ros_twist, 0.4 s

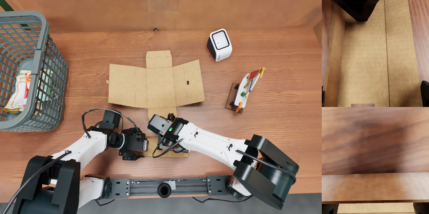R 160 -20 17, -2 2 -100, -14 -99 -1, 72. L 158 105 15, -7 -67 -74, -100 10 0, 79. Camera 60 30 793, 33 -1 -95, -3 -100 0

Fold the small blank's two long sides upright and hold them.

right_twist: {linear: {x: 0.016, y: 0.027, z: 0.054}, angular: {x: 0.13, y: -0.06, z: 0.01}}
right_gripper: {position: 0.072}
left_twist: {linear: {x: 0.007, y: -0.001, z: 0.010}, angular: {x: 0.00, y: 0.01, z: 0.01}}
left_gripper: {position: 0.056}
